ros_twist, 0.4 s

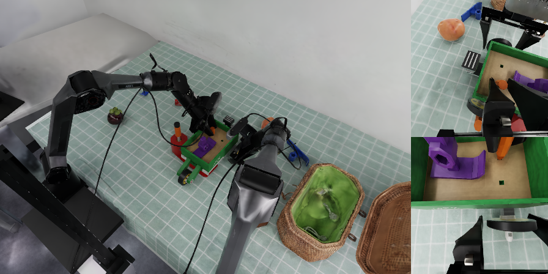R 438 -87 46, 1 48 -88, 100 -2 0, 89. L 427 24 99, 17 -54 -82, -96 -29 0, 30. Camera -67 -331 826, 49 38 -79, 61 -79 -1

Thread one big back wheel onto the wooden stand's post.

right_twist: {linear: {x: -0.002, y: 0.001, z: -0.002}, angular: {x: -0.02, y: 0.02, z: 0.00}}
right_gripper: {position: 0.067}
left_twist: {linear: {x: 0.002, y: 0.002, z: 0.003}, angular: {x: 0.00, y: -0.03, z: -0.02}}
left_gripper: {position: 0.007}
